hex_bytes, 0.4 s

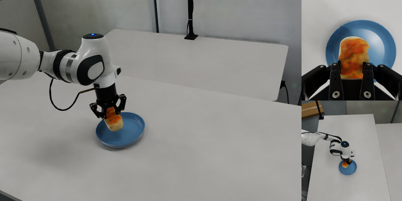R -217 686 869, -1 100 0, 92 1 39, 42. Camera 761, -5 57 82, 100 10 0

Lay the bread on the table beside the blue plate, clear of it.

9F16B77F5800800800F9D
